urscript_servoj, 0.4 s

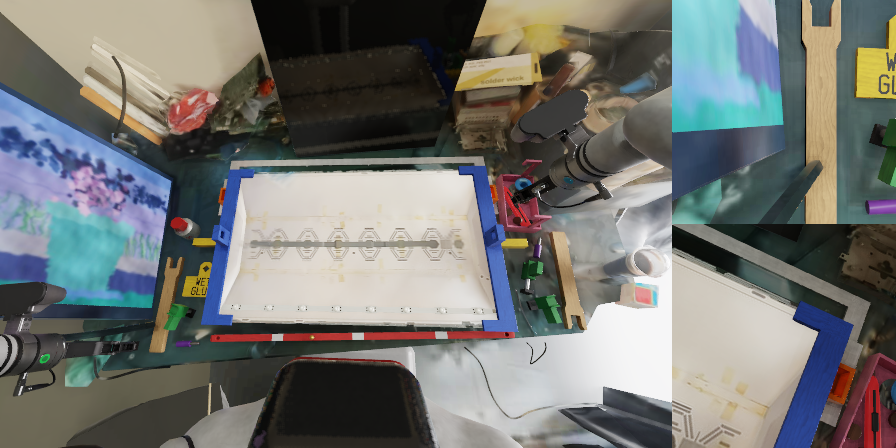R joints 47 62 -105 -79 -109 -97 179, 409 -360 206, 20 -10 -98, 40 -90 17, 28. L joints 29 -60 68 104 99 93 -173, 99 496 138, 0 0 -100, 1 -100 0, 56. Camera 146 -4 750, 35 6 -94, 2 -100 -6
servoj([0.8204, 1.0831, -1.8241, -1.3835, -1.9035, -1.6927, 3.1296]) # right
rq_move(146) # right
servoj([0.5131, -1.0536, 1.1873, 1.8147, 1.7346, 1.6259, -3.0217]) # left
rq_move(39) # left

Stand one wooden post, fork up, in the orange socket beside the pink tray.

servoj([0.4430, 1.0586, -1.5815, -1.9151, -1.8848, -1.6690, 3.6854]) # right
rq_move(148) # right
servoj([0.5120, -1.0548, 1.1873, 1.8147, 1.7356, 1.6272, -3.0217]) # left
rq_move(38) # left
